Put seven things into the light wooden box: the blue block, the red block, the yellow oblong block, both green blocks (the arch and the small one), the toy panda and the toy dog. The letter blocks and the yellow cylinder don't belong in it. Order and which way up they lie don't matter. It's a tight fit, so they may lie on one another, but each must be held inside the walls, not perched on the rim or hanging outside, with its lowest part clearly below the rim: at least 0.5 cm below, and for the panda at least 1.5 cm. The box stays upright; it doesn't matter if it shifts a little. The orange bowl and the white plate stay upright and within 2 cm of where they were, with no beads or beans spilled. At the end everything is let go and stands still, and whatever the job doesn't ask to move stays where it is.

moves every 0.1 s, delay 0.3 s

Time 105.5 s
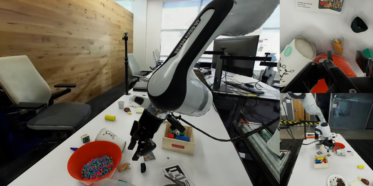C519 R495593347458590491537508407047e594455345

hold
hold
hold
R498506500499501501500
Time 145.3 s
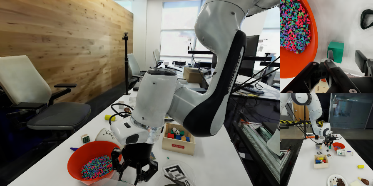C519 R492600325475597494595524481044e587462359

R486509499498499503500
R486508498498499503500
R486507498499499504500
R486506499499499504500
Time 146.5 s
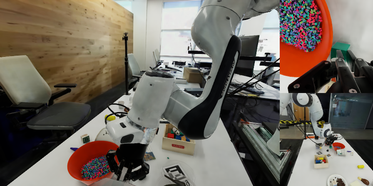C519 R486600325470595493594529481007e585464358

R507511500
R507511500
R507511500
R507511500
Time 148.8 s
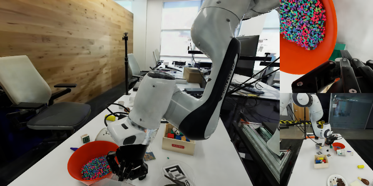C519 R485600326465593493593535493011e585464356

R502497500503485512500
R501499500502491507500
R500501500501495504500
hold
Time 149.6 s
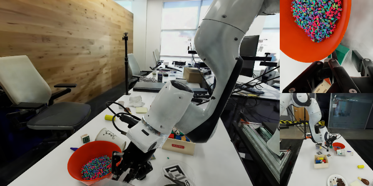C519 R485601326451586489584551518033e584467346

R500496500
R500497500
R500497500
R501498500
R501498500
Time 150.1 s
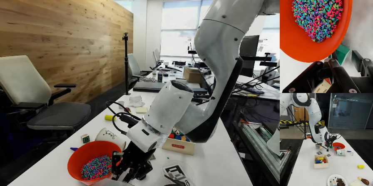C519 R485601327450586489584551518033e584467346

R501498500
R501498500
R501498500
R501498500
R501498500
R501498500
R501498500
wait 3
R502501500
R502501500
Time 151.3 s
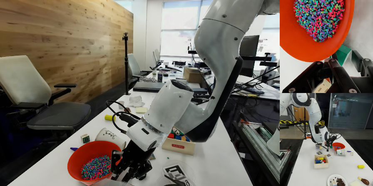C519 R484600327450586489584551518033e584466346

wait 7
R499503501
R499505501
R499508501
R498510501
R497512501
R496513501
R496511502
R495509502
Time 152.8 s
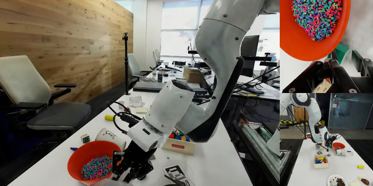C519 R486601326450586489584551517033e584466345

R494507502
R494506501
R495506502
R496506502
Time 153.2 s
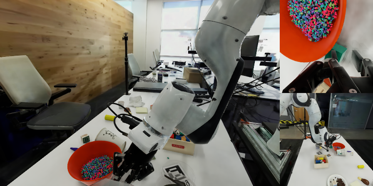C519 R486602326451586489585550517033e584467345

R498505502
R500505503
R503505504
R505505504
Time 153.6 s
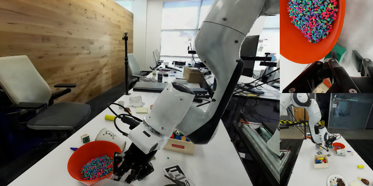C519 R486603327451586489584551517033e583467344

R508505505
R509505505
R509505505
R507504504
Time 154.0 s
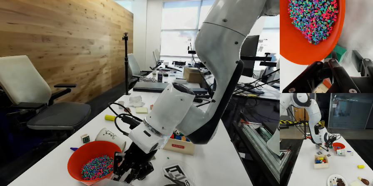C519 R486603328450586489584551517033e583468344

R506504503
R506504502
R506504502
R506504502
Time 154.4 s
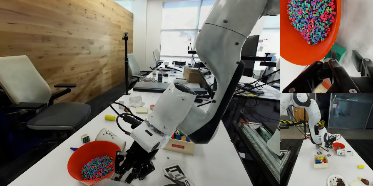C519 R487603328449586489584552517033e584468343

R506504502
R505504502
R504504502
R504504502
R504504501
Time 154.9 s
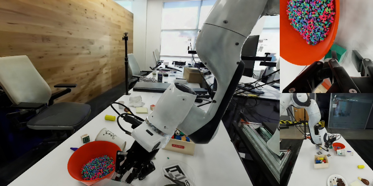C519 R487603328449585488584552517033e584468343

R506504503502500498495
R507503504502500497495
R509503505503500497494
R511504507503500496500
R512504508503500495500
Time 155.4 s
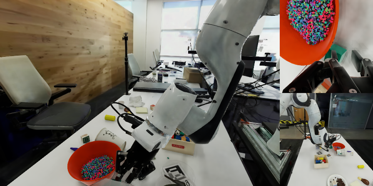C519 R487602328449585488584552517028e584467343

R513504509504500495500
R513504510504500494500
R513504510504499494500
R513504510504499494500
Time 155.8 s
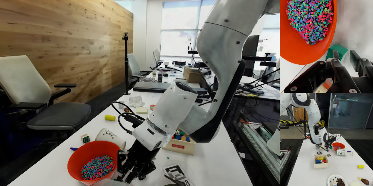C519 R488602329450586489584551517026e584466344

R513503511504499495500
R512503511504499495500
R512503510504500495500
R510503509503500495500
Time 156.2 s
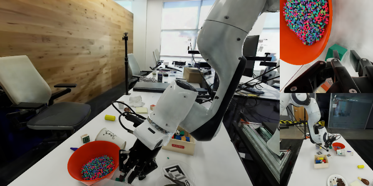C519 R490602330452587490585549518026e585465345

R508503508503499496500
R507503507503499496500
R506503507503499497500
R506503506503499497500
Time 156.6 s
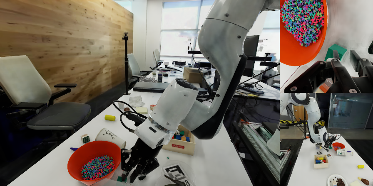C519 R492602331453588490586548518026e586464347

R505503506503499497500
R505503506503499497500
R505503506503499497500
R506503507503499497500
R507503509503499497500
R508503510503500497500
R508503511503500497500
R508503511503500497500
R507503510503499497500
R505498508503499497500
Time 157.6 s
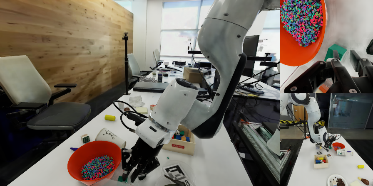C519 R492602331454588490586547518026e586464347

R503493506503499497500
R502486505502500497500
R501480503502499498500
R501478503500505496500
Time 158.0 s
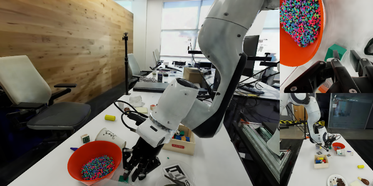C519 R493602332455589491587546518026e586463349

R499476504498511494500
R498477504495517492500
R497478504493522491500
R497480504491524491500
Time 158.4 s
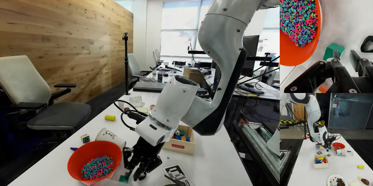C519 R495601332459591492590542515026e588461353

R498482503490525491500
R497482502489525492500
R497482503489525493500
R496482503488525493500
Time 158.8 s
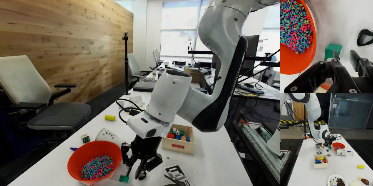C519 R496599332467594492594533491026e590459360

R496482503488525494500
R496482503487525495500
R496483503486525495500
R496483503485525496500
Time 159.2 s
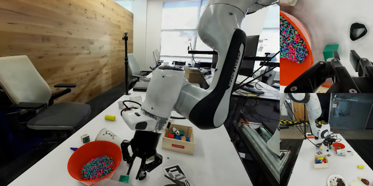C519 R497598331472595488591522465026e590458365

R496484503485525497500
R494485503485525499532
R493485503484525501532
R491485502483525503529
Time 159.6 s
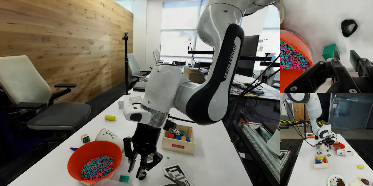C519 R498596332474595481580510442026e592458369

R491486503483525505520
R490487503483525506511
R489487503483524507500
R488487503483524509500
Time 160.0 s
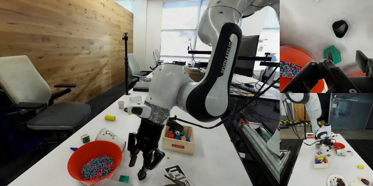C519 R499595332469591474564500423056e593458374

R487487503484524510500
R487487502488518508500
R487487500492511506500
R486485499495506504500
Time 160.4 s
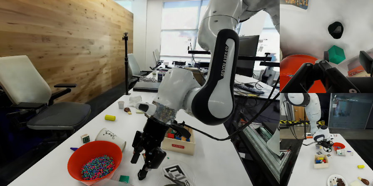C519 R500596334457585470544491411058e592460380

R484483500496504504500
R484482501497503504500
R484483501497503504500
R487487501498502503500
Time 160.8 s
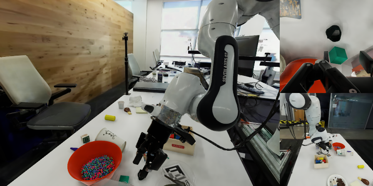C519 R501597333454583469538487408058e591463382

R490491501
R494495500
R497498500
hold
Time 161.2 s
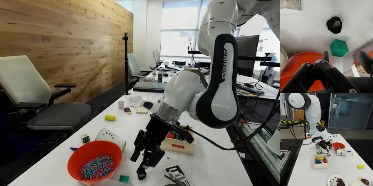C519 R498593334450581469536486408058e592462383

hold
hold
R498505497
R495509495
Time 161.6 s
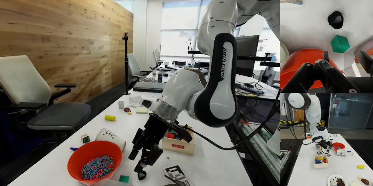C519 R497592334450581469536486408058e592462383

R492513494500498500500
R490517492
R488520492500497500500
R488521492
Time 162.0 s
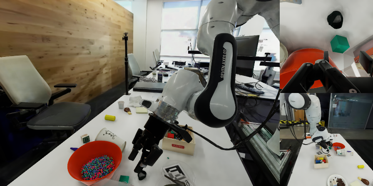C519 R496593333450580468536486408058e591463383

R487520492
R488519493501497501500
R488518494501497501500
R489516495502497501500
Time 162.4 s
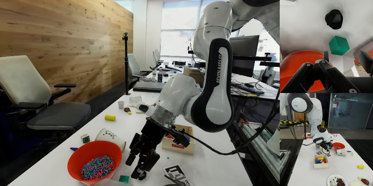C519 R494596331450580466537484408058e588467384

R491514498502498501500
R492513497502498501500
R492512497503498501500
R493512497503498501500
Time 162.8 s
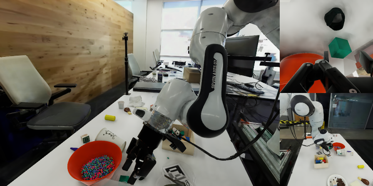C519 R491599329450579465538483409058e586471384

R493512497503498501500
R494511498502498501494
R494510499502498501494
R495508500503498501494
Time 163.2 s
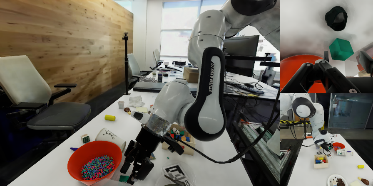C519 R490601328450579465538483409058e584473383

R497507500503498501500
R498506500503498501500
R498506500503498501500
R498506501503499501500
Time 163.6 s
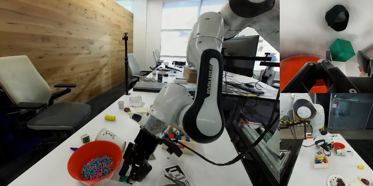C519 R489602328450579465538483409050e583474383

R498505500
R498503500
hold
hold
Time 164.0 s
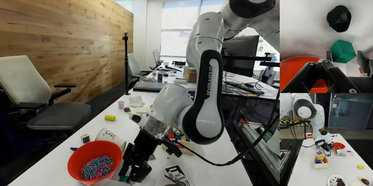C519 R489603328450580466539485409050e583474382

hold
hold
hold
R501500500499500499460
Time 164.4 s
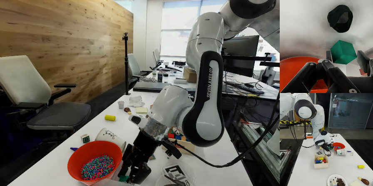C519 R488604328450580466539486409050e582475381

R501500499499500499460
R501500499499500499460
R501500499499500499460
R501500499499500499460
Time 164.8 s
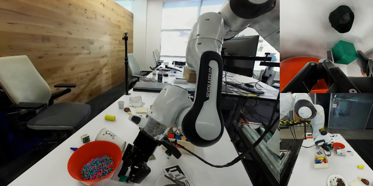C519 R488604328450580466539486409041e582475381

R501500499499500499460
hold
hold
hold
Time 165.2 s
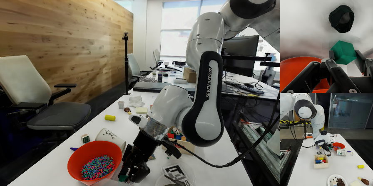C519 R488604328450580466539486409041e582475381

hold
hold
hold
hold
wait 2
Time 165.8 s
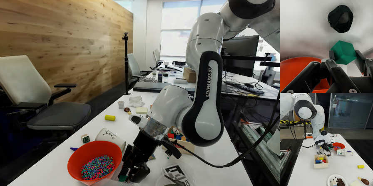C519 R488604328450580466539485409041e582475381

hold
R504497502
R507494505
R510489508
R513486510
R516480512
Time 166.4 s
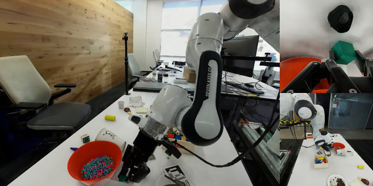C519 R488604328450580466539485409041e583475382

R518475514502498501490
R521459516503497501490
R524446519503497500490
R531447525503497500490
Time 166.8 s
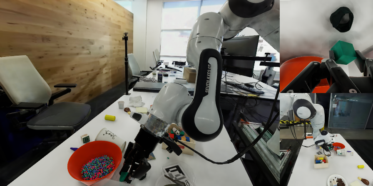C519 R489601330450579465537483409041e586472385

R538455531504497499490
R545466534504498499490
R548479535503499499490
R549486534
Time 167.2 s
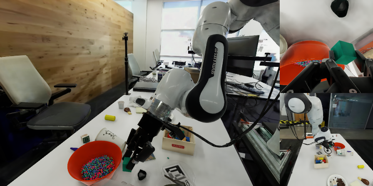C519 R493587336450578463540483410041e595464391

R548491534502499499490
R537494524
R536495524503498500490
R536496525503498500490
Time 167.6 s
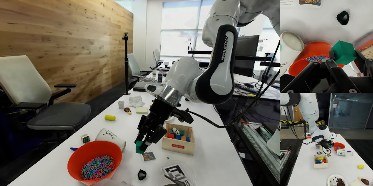C519 R504582347450579464540484410041e607458398

R540496528503497500490
R532497523503498500490
R533498525503498501490
R535499525503497501490
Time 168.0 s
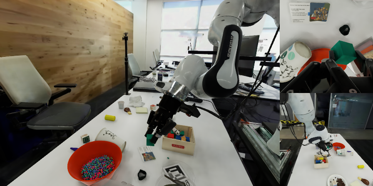C519 R513581354451579463541483410041e617457405

R538499528503497501490
R531499521502498501490
R530500521
R528501517501497501490
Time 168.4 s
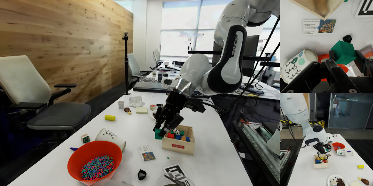C519 R522581363452580464541484410041e627456409

R527501516500497501490
R524500514500497502490
R519499510499497502490
R515501506499498502490
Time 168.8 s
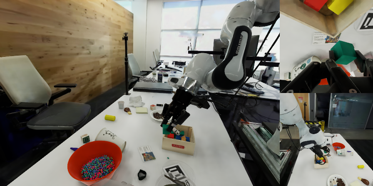C519 R530582371453581465541485410041e637456413

R512502503500498502490
R510502501500498502490
R509503501500498502490
R509504502500498502490
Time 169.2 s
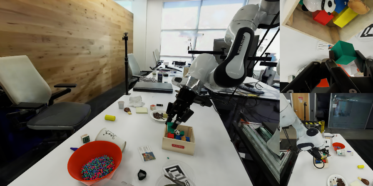C519 R535582376453581464542485410041e644457415

R510505502
R510505503
R509505501
R506503500
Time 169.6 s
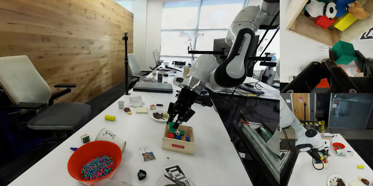C519 R537583377453580464542485411041e646458416

R505502498
R504502497
R504502497
R504502497
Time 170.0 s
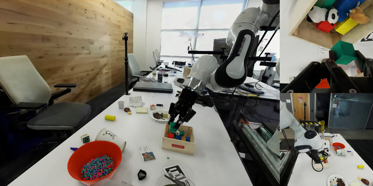C519 R538584378453580464542484411041e648458417

R503501498
hold
hold
R499498500
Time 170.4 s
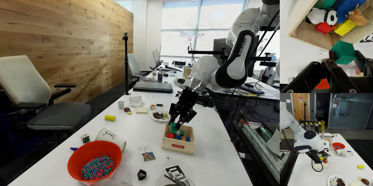C519 R539584378453580463544485411041e648459417

R498498500
R498498500
R499499500
hold
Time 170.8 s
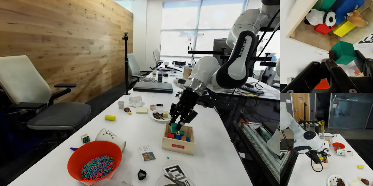C519 R539584377453580463544485411040e648459417

hold
hold
hold
R499506500
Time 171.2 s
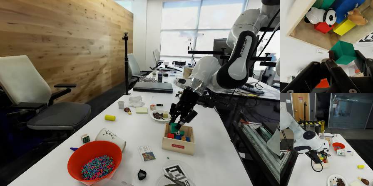C519 R539584377452579463544485411040e648459418

R498512499
R497516498
R496518496
R494513497
R494511498
